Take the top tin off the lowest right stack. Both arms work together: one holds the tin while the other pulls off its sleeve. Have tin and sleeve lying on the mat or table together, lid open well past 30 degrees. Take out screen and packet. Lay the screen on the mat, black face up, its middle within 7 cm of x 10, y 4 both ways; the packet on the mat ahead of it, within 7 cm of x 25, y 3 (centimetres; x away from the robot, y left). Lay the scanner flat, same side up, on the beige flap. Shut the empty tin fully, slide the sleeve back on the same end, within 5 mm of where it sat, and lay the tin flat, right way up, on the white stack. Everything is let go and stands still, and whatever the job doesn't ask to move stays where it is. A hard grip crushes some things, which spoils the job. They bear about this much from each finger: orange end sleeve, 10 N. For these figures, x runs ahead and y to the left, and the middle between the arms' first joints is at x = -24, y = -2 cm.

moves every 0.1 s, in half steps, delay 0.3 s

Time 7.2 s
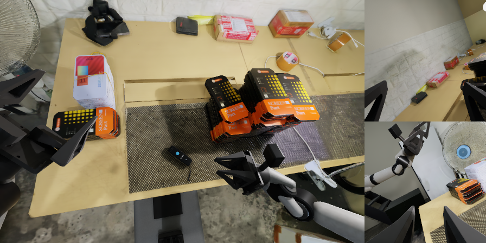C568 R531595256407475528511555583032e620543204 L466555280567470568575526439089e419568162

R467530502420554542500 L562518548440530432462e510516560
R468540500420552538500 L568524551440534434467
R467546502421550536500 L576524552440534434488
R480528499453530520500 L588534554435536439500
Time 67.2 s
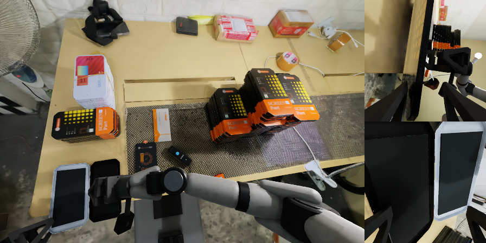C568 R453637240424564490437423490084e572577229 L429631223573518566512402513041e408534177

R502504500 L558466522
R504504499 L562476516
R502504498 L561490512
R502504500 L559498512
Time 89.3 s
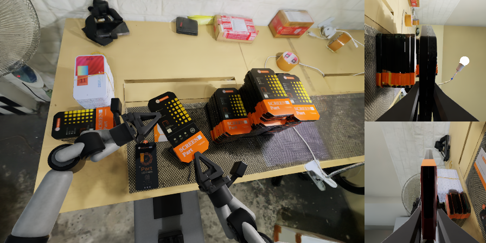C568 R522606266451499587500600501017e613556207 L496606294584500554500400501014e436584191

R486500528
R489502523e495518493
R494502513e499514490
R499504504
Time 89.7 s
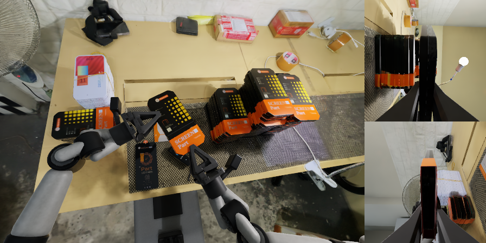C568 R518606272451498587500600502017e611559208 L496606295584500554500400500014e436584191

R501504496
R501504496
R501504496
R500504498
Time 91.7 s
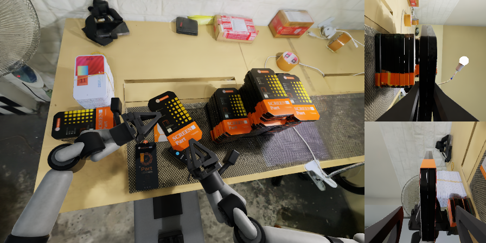C568 R517606274450499587500600501059e610561208 L496607295585501553500400502014e436584192

R494506497514474472500 L383462533504468499490
R491514493528446441500 L364472525500462502490
R498522498536438422500 L362484520498464502490
R500520502538444422500e510434532 L366490525500466500490
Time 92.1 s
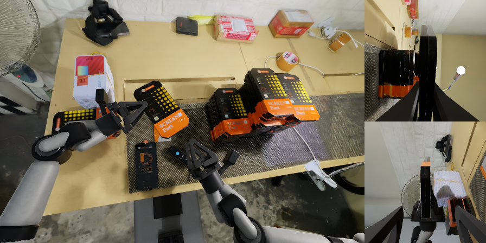C568 R516606273445499583505600504059e611557210 L479603304577500564499400500014e434581194

R494524497538448422500e503450527 L364496537500468500490e499496510
R497532494541452421500 L361500544500470500490e502492531
R499548496541456417496 L372498550502474498490
R492552497543458417500 L380490553506476499490
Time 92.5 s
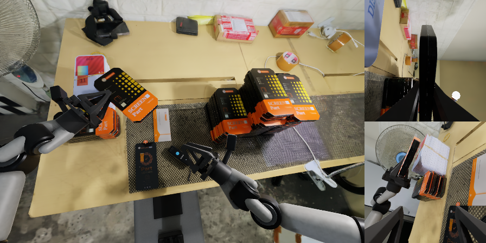C568 R514610271419519556547579540059e612545217 L451602309559502581500400502014e430579192

R490570497538464424500 L397488549506480499490
R492586497535468430500 L420488542506486501490
R494580497525478445500 L455494532506494499490
R491562493517486460500e472544516 L477500525
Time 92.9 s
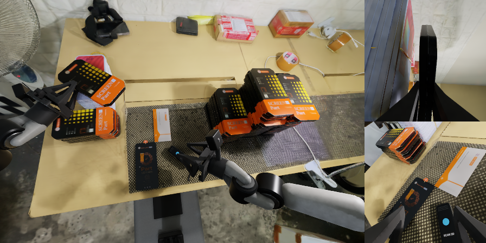C568 R514622270426552543562528573056e608542224 L426606318544503590500400503014e430574201

R492530499509494481500e488530502 L494496515
R494510499 L501486510
R497504494 L503482508
R498500498 L503486506
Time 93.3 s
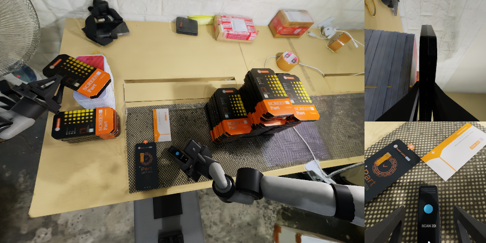C568 R514635270440567544558499581056e603546229 L419609322541503591501400503014e429568210

L503486504
L502490502
L500496502
hold
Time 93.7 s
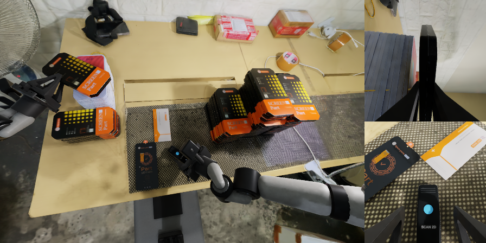C568 R514635270440567544558500581056e602547228 L419607323541502591501400502014e430567211

L502496502
hold
hold
R500516498 L500514498498500502505
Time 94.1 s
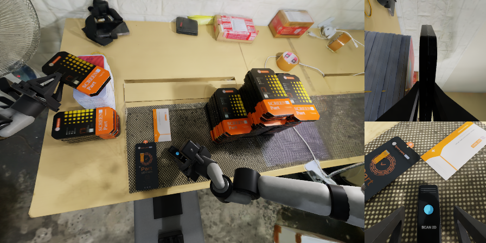C568 R514635269440567544558499581056e602548228 L419606323541500591500400501014e430567211

R500532498 L503528496
R502536498 L504524499
R500524500 L506518503
R497512506e504524486 L503504504
R499512506e506524485 L503500504
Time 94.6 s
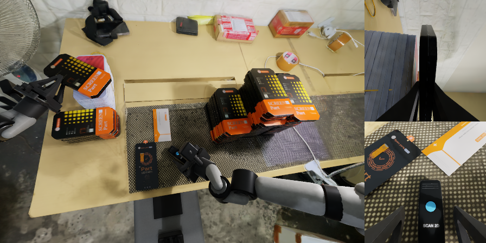C568 R514640268440568543558499581056e602550228 L420609322541502591500400502014e430566212

R501510496 L502504500500500500514
R501508490 L502504500500500500510
R500502498498498500495 L502502502502500500529
R502500500500498500495 L500506500500500500522
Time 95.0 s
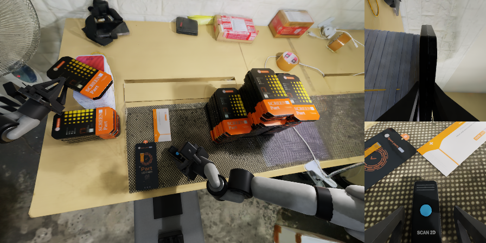C568 R513642269440567545559499581056e601554227 L420611322541501591500400501017e431565214

R502500500500498500490e508506489 L502504500500500500513
R502498502500500500490e508508489
R501500496498500502490
R499502494498498500490
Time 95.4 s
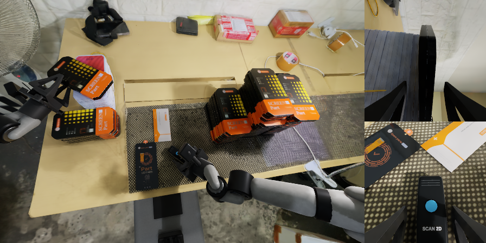C568 R514643270440567544558498581047e602555226 L420611323541501591500400501044e431565215

R500502498500500500490
R500500500500500500490
R500498502500500500490
R500500500500500500495
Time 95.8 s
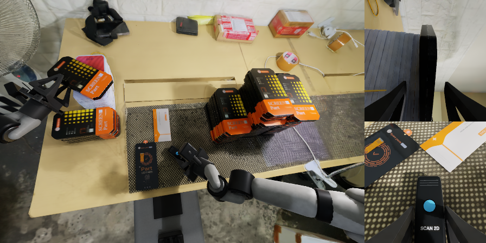C568 R514643269440567544558499581032e602555225 L420611323541500591500400501044e431565215

R500500502500500500495
R500500502500500500495
R500500502500500500505
hold
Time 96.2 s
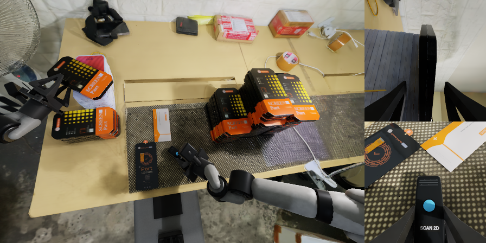C568 R514643269440567544558499581030e602555225 L420611323541500591500400500044e431565215

hold
R493476505 L495502491
R487450508 L492502483
R463440537 L487504476
R445446563 L481510473
R430456586e460532529 L481506475
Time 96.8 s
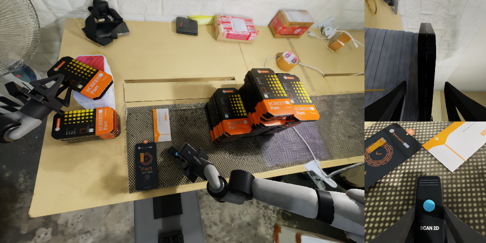C568 R512639269439567542557500582030e602555226 L421610322542498591499400499044e431566213

R425462597e449542532 L481502477
R442482601 L475498473
R455498595 L474500466
R480504620 L471498460
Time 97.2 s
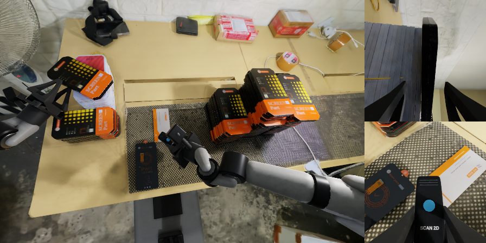C568 R503630283440567544558498581030e597555231 L420611318543499590499400500044e429569208

R494500640 L470494454
R500508641e431514535 L472486454
R498510637e419514536 L474486454
R490512624 L476484454
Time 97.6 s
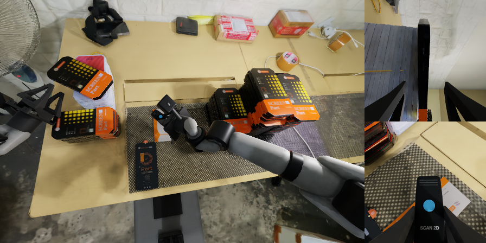C568 R497631308440567543558500581030e584560238 L416609311542499591499400499044e426571200

R484520609 L476484454
R469518583 L482492469e503514476
R456518557 L492502487e511514495
R450520526501496504500 L500504498
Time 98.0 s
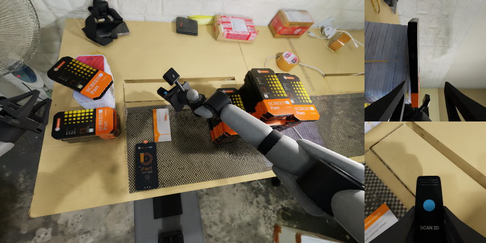C568 R501637334442569543559500580030e567560245 L412605303541499591499400499044e424573191

R451522504499496504500 L502504500
R462518495 L498502498
R479522489
R487512492
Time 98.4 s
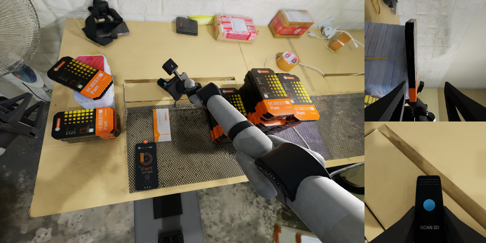C568 R497640344441567544559499581030e549560249 L410604301541499591499400499044e425575189

R488496500 Le505506505
R486494498500498502525 Le505506505
R490494501502498502525
R492494501502498502517
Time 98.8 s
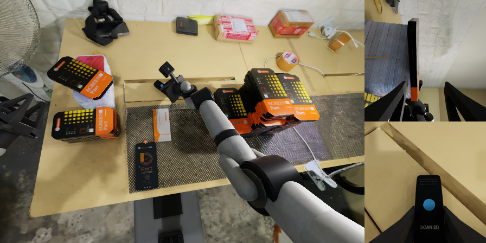C568 R496644342441568543559500581030e545565247 L410605301541500591500400500044e425575189

R492494501
R494496501
R496496501
R498498502
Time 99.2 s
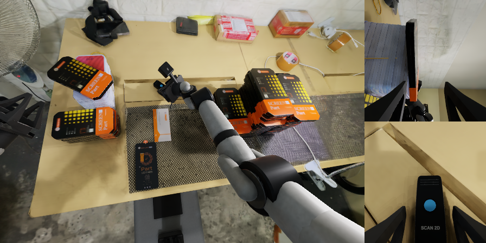C568 R495644342440567543559501581053e544565246 L410604301541500591500400500044e425575189

hold
hold
hold
hold
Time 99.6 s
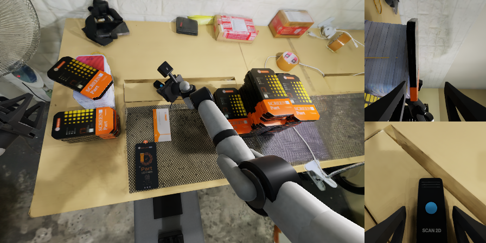C568 R495643342440567543558501581053e544565246 L411605301541500591500400500044e426575189

hold
R494472503504498501500
R507472493500500500500
R541454495499504496500
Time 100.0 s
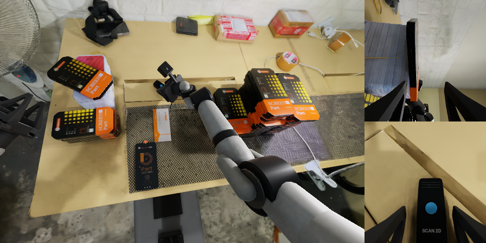C568 R495643342440567543558500581053e546564247 L410605301541500591500400500044e426575189

R573448499499508492500
R571442495501506492500e607480496
R560440490503506496500
R553442483
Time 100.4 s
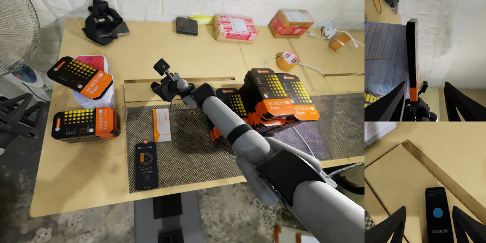C568 R492636339437566541556502583053e555562248 L410605301541500591500400500044e426575189

R555444481
R557448481
R539470491
R522494499
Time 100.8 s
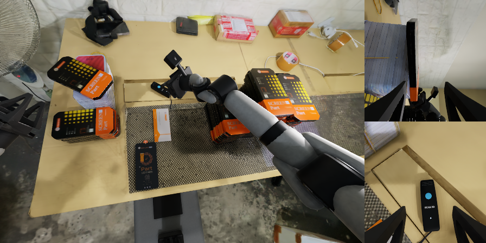C568 R502621335438565543557501582053e574558246 L410605301541500591500400500044e426575189

R510506497
R508508497
R506508497
R506508499
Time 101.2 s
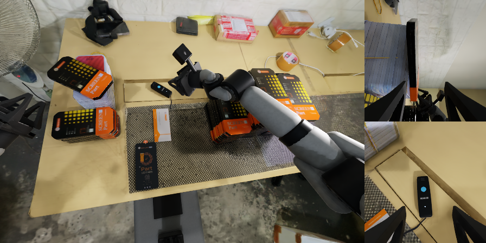C568 R506615335439565544558499582053e580555244 L410605301541500591500400500044e426575189

R506506499
R504504501
hold
hold
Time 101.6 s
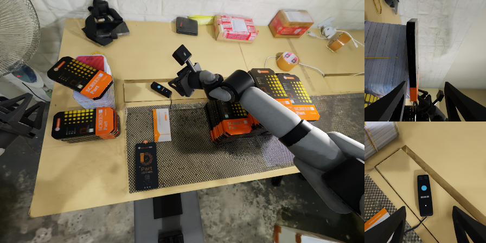C568 R506616334439566544558499581053e580555244 L410605301541500591500400500044e426575189

hold
hold
hold
hold
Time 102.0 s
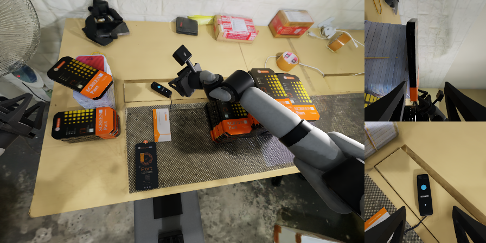C568 R506616334439566544558499581053e580555244 L410605301541500591500400500044e426575189

hold
hold
hold
hold
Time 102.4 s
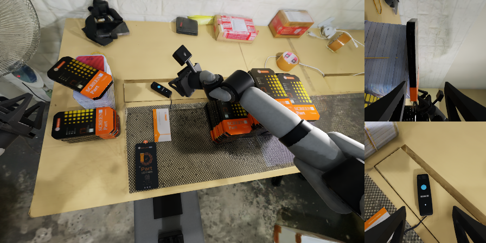C568 R506616334439566544558499581053e580555244 L410605301541500591500400500044e426575189

hold
hold
hold
hold
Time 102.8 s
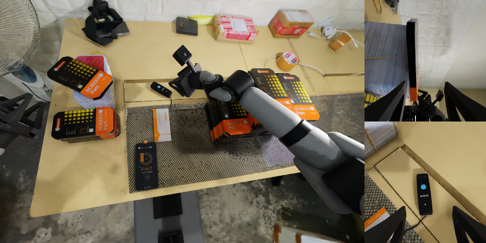C568 R506616334439566544558499581053e580555244 L410605301541500591500400500044e426575189

done
